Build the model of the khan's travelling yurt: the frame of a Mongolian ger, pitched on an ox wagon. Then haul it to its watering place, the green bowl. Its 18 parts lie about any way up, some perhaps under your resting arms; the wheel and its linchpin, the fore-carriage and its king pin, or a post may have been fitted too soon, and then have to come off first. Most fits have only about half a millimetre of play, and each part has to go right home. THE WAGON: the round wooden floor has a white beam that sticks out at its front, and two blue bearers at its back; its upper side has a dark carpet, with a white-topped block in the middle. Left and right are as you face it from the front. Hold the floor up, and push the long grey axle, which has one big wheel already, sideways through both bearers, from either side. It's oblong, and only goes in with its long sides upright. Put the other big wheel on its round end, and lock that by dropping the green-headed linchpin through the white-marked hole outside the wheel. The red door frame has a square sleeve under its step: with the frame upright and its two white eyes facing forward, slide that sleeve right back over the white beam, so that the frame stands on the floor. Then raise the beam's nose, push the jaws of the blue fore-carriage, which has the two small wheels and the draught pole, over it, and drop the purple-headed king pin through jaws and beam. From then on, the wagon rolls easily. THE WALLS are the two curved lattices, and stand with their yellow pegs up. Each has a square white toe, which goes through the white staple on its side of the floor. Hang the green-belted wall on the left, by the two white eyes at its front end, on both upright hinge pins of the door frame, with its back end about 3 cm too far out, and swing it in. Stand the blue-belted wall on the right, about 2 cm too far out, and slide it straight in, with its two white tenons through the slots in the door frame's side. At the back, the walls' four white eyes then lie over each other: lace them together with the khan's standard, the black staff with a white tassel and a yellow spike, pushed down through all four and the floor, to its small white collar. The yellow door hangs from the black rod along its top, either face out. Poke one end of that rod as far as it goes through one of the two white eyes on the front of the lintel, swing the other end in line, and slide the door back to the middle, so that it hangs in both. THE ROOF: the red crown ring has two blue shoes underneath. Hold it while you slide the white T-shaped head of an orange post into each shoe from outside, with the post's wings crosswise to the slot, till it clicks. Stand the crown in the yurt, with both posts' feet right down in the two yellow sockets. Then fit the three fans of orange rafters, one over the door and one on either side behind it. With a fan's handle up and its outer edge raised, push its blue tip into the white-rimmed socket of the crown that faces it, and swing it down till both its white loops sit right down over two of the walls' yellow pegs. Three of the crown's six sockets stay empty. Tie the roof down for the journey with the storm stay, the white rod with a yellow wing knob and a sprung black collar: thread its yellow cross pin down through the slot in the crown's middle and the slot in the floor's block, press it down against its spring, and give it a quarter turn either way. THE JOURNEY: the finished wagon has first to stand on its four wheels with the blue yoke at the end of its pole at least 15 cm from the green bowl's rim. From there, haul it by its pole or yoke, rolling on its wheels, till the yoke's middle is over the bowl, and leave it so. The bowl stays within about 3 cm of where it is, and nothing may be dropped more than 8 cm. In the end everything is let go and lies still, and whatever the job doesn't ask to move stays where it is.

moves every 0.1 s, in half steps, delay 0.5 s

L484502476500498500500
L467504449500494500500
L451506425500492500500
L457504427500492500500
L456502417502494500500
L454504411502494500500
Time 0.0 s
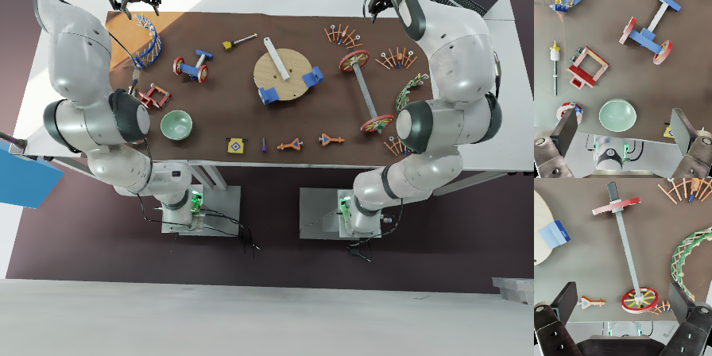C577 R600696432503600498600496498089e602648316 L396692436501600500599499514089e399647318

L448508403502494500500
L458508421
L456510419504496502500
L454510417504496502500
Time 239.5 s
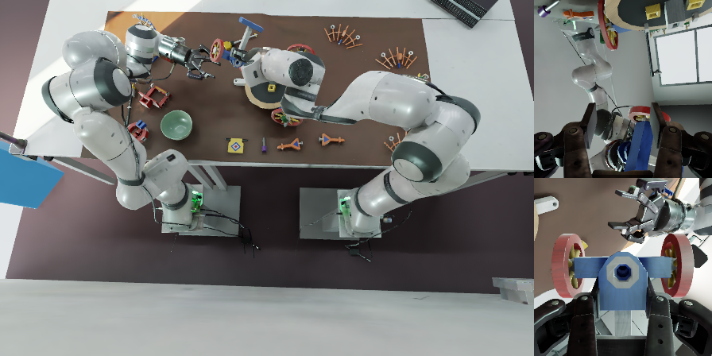C577 R471706411446557561423437490041e592646305 L448742419591519465538486591059e382659345

L446510501479468544500
L442508499477470544505
L438508499477470546505
L434504499477470546505
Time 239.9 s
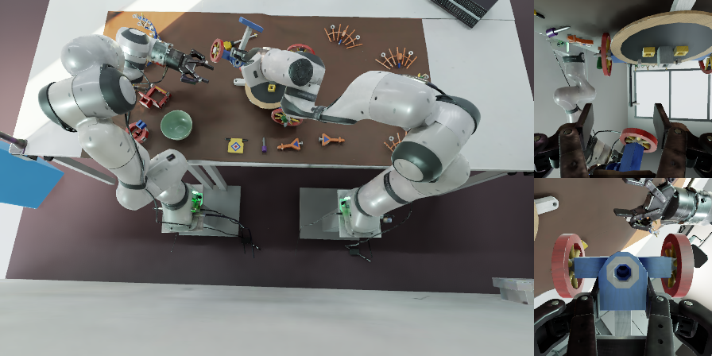C577 R471706411446557561423437490041e592646305 L439748419590539479522503598061e389653335

L434502501479470544500
L432496499479470544500
L430494501479470544500
L428490501479468544500
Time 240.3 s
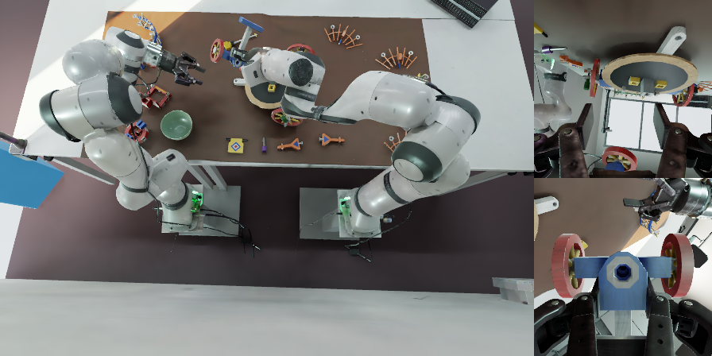C577 R471706411446557561423437490041e592646305 L429752419582556488504515599066e395649327

L428488501479468544500
L428484501479468544500
L428482501479468544500
L428478501479468544500
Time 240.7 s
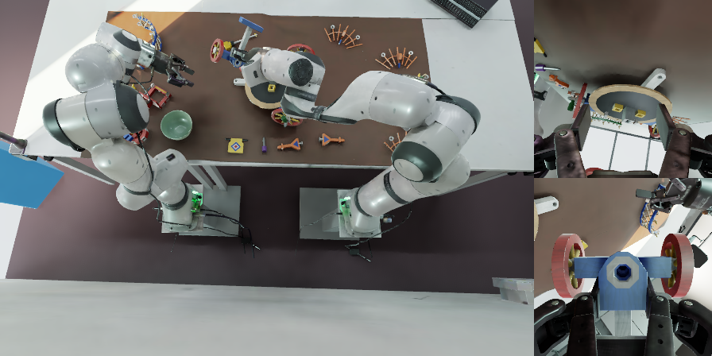C577 R471706411446557561423437490041e592646305 L419754419570571493487522597066e399648322

L428476503481468544500
L428472505481468544500
L430466507481468544500
L430462509481468544500
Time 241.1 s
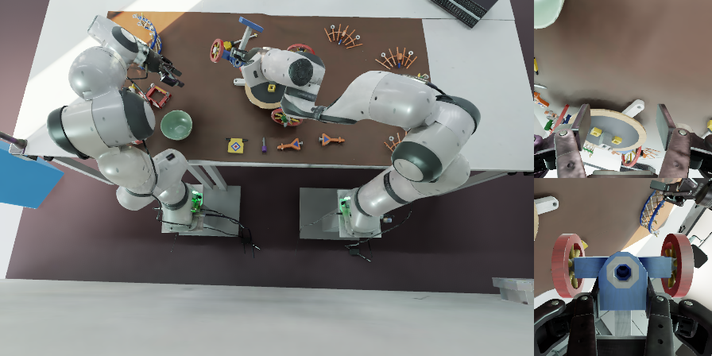C577 R471706411446557561423437490041e592646305 L405754418551586496465525590066e404647316

L430456511483468544500
L430452513483468542500
L430450511483466542500
L456456513487476530500
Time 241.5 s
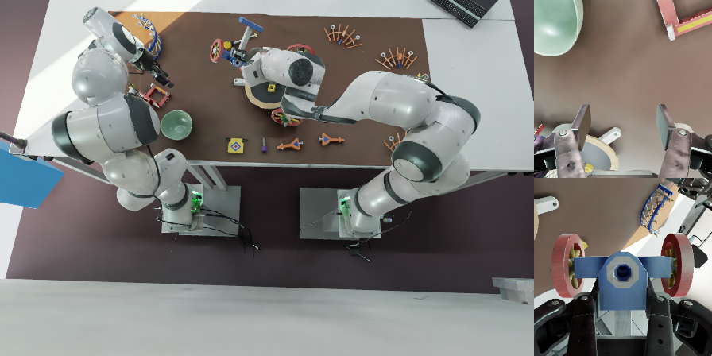C577 R471706411446557561423437490041e592646305 L394754416534594494449524582066e406647314

L462456509487476526500
L466456507485478526500
L464456505485478526500
L476460510490484518500
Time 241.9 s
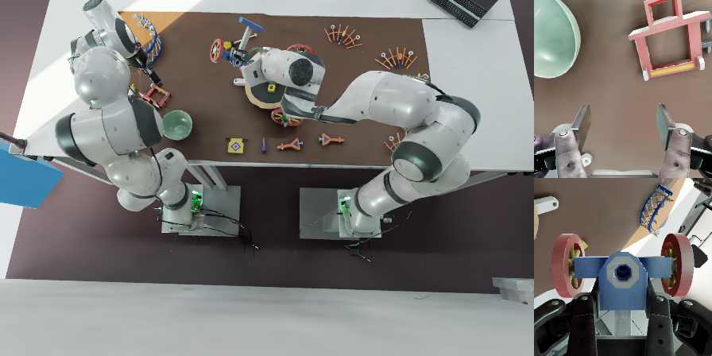C577 R471706411446557561423437490041e592646305 L382751415513599490432516572066e408647313

L482462512492484514500
L482466512492486514500
L484468512492486514500
L486468514492486512500
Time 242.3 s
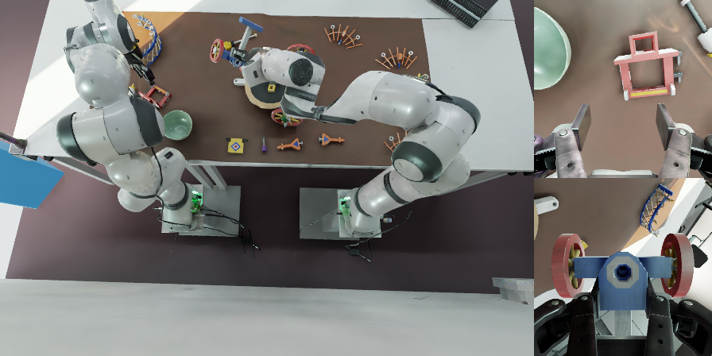C577 R471706411446557561423437490041e592646305 L374747414499599485423509564066e409647313

L488470516492486512500
L488470516492488510500
L488470518492488510500
L492474520494490508500
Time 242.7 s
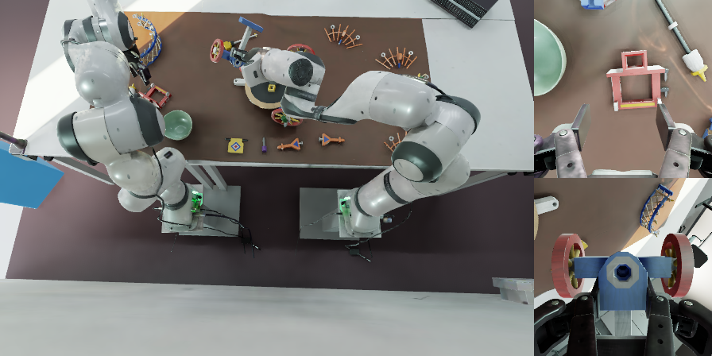C577 R471706411446557561423437490041e592646305 L371745413494598483420506560066e409647314

L498478522496490504500
L502482524496492502500
L504482522496494500500
L504482522496494500500
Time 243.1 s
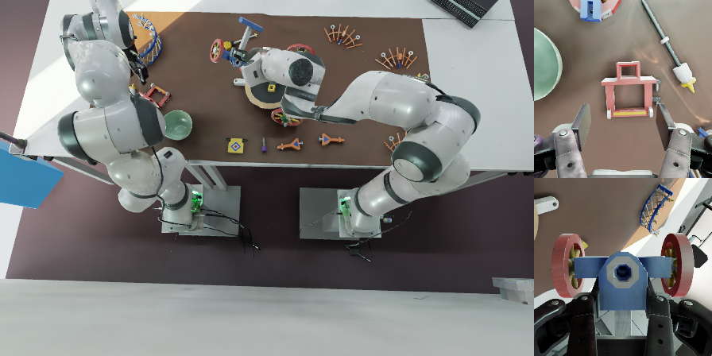C577 R471706411446557561423437490041e592646305 L368744412489597480418502557066e409647314

L506482524496494500500
L506484524
L504486524
L502488518
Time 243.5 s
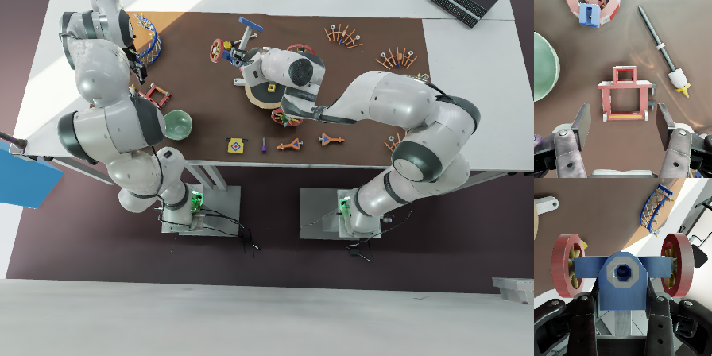C577 R471706411446557561423437490041e592646305 L367743411487597479417501555066e408647315

L500490510
L500494504
L500496498
L500498496
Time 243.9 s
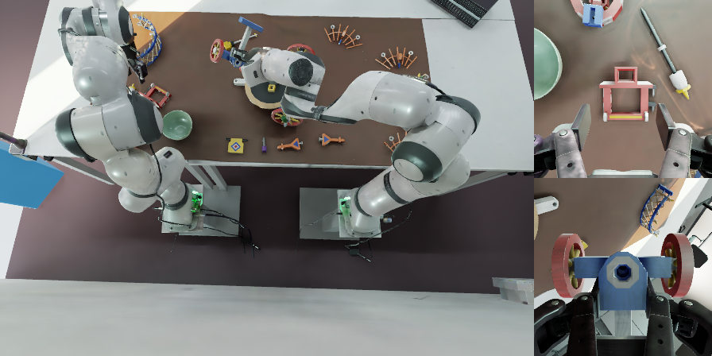C577 R471706411446557561423437490041e592646305 L368742413488596477415502553066e407647316

L502500494
L502500494
L502500494
L502500494
